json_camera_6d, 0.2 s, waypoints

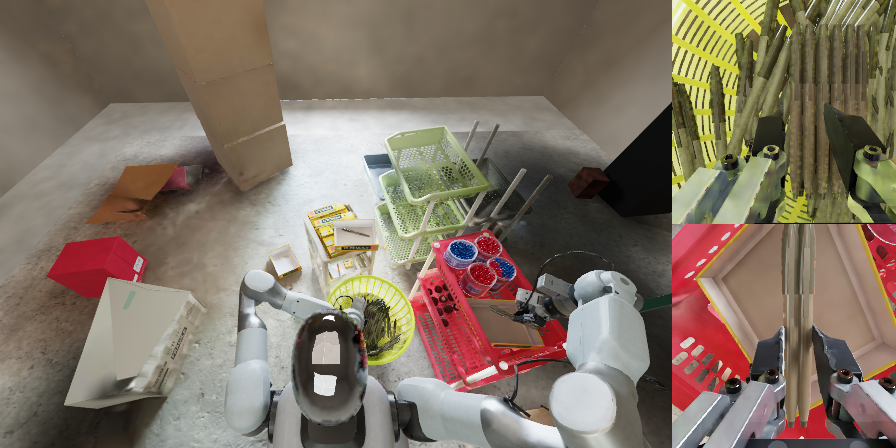R 590 307 848, -10 51 85, 51 -71 48, 17. L 107 433 1196, 18 29 94, 92 29 -27, 24. Camera 1556, -2 -63 -77
{"right": {"position": [0.590, 0.307, 0.848], "rotation": [-0.855, -0.484, 0.189, 0.509, -0.711, 0.485], "gripper": 0.017}, "left": {"position": [0.107, 0.433, 1.196], "rotation": [0.350, -0.913, 0.209, 0.919, 0.290, -0.267], "gripper": 0.024}}

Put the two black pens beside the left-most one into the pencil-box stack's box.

{"right": {"position": [0.591, 0.317, 0.859], "rotation": [-0.852, -0.492, 0.177, 0.510, -0.704, 0.494], "gripper": 0.000}, "left": {"position": [0.107, 0.433, 1.196], "rotation": [0.351, -0.913, 0.209, 0.918, 0.292, -0.268], "gripper": 0.025}}
